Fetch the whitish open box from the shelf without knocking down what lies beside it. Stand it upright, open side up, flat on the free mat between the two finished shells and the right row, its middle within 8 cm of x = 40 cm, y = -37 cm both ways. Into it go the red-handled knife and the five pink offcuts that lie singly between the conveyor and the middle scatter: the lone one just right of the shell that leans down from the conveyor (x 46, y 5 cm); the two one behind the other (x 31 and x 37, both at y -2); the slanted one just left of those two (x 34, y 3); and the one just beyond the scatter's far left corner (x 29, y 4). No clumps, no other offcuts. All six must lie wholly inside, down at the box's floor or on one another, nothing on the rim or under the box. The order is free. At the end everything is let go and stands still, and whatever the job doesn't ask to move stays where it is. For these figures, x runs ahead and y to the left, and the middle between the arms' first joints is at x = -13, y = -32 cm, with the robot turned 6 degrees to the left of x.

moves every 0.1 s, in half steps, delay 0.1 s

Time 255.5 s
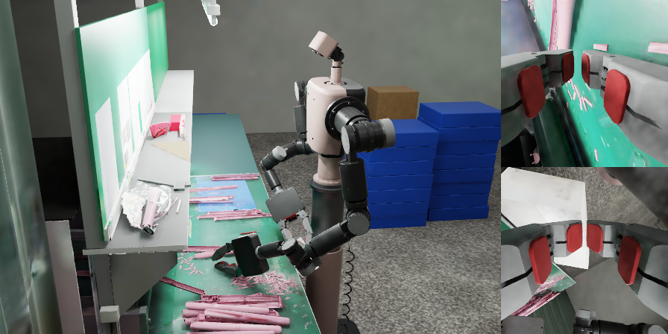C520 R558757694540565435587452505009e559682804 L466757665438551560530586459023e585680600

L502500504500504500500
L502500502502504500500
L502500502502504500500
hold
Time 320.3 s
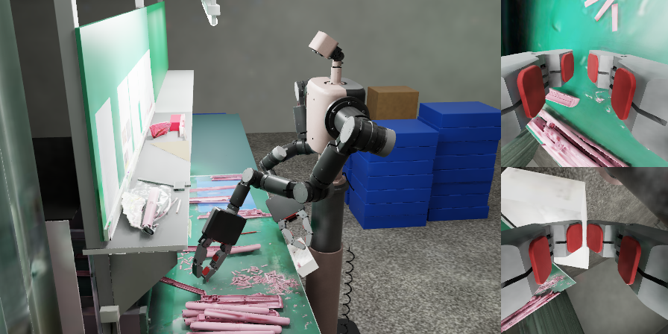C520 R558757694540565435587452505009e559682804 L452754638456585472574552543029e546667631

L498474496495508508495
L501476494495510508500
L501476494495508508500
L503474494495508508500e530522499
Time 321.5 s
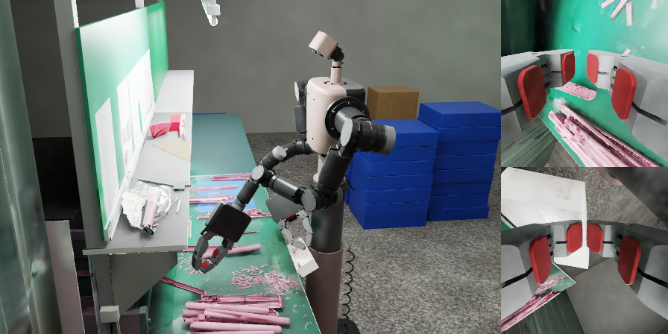C520 R558757694540565435587452505009e559682804 L451745635446579471572561534022e553673628

hold
hold
hold
hold
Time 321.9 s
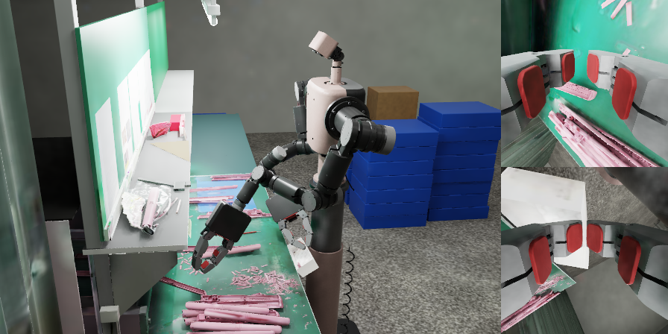C520 R558757694540565435587452505009e559682804 L451745635446579471572561534022e553673628

hold
hold
hold
hold
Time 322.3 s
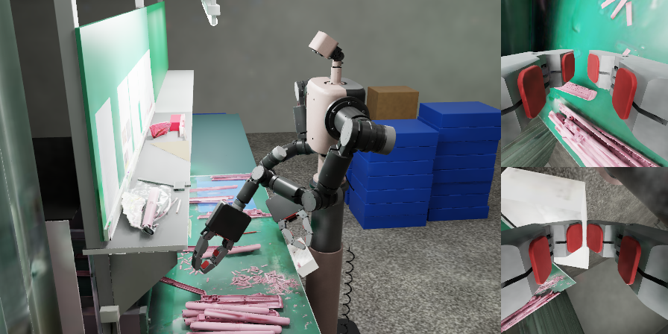C520 R558757694540565435587452505009e559682804 L451745635446579471572561534023e553673628

hold
hold
hold
hold
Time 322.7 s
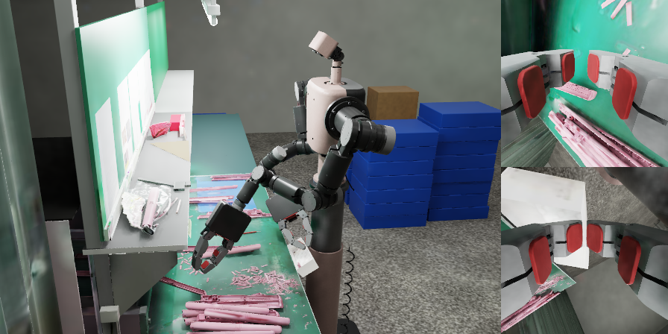C520 R558757694540565435587452505009e559682804 L451745635446579471572561534024e553673628

L498504504502500500500e504502498
L493510509504504502500e514510497
L489518513507510507500e531520493
L487524515509512511500e545526488
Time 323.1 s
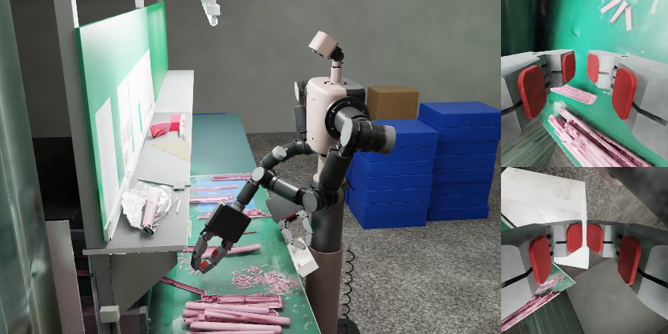C520 R558757694540565435587452505009e559682804 L449746637444579475571562533024e555674628

L485524509507514513500e553528489
L486520501505516515500e563528488
L489512493502518518500e572528487
L496504482498520520500e580524486
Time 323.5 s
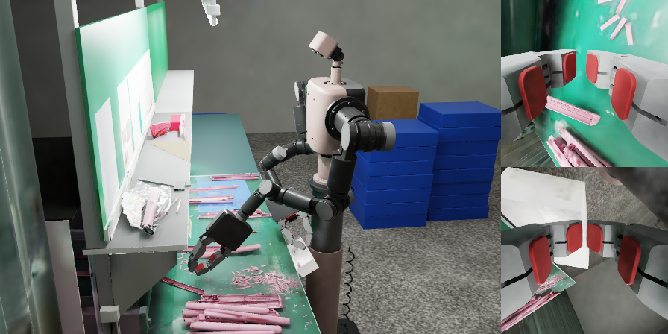C520 R558757694540565435587452505009e559682804 L445750639432572486568568528023e567680625

L505498472494520520500e582520486
L513494469488520519500e582514488
L521490468484522519500e580508488
L529486473482522516500e575504489
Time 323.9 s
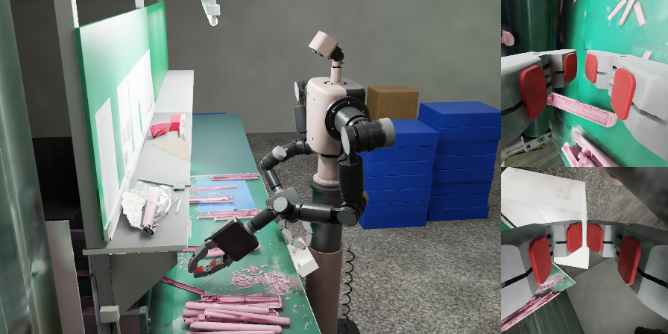C520 R558757694540565435587452505009e559682804 L445748635420560495559580512022e584684622

L532486477483518512500e565498492
L530490485485516509500e553496493
L523494490487514507500e539496494
L515496493492508503500e524498496
